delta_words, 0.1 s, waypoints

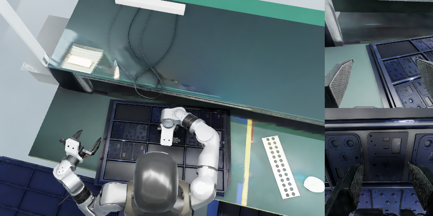R 33 1045 305, 0 100 -9, -99 1 11, 55. L -284 919 257, 38 27 88, 92 -6 -38, 82. Camera 1079, 1 93 38, 100 -1 0

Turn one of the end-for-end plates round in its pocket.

R left 2 down 3 near 1 tipaway 0 open 1 L right 0
